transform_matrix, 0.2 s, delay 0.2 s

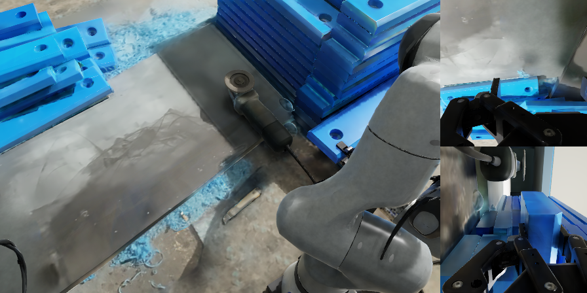R 233 -531 89, 100 9 -1, 1 0 100, 35. L 343 316 365, 46 -1 -89, 3 100 1, 88. Camera -86 37 937, 48 -29 -83, -52 -86 0
right matrix: -0.090 0.011 0.996 0.233 0.996 0.004 0.090 -0.531 -0.003 1.000 -0.012 0.089; gripper: 0.035
left matrix: -0.886 0.029 0.463 0.343 0.030 1.000 -0.006 0.316 -0.463 0.009 -0.886 0.365; gripper: 0.088

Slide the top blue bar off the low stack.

right matrix: -0.184 -0.001 0.983 0.190 0.983 -0.002 0.184 -0.540 0.002 1.000 0.001 0.094; gripper: 0.000
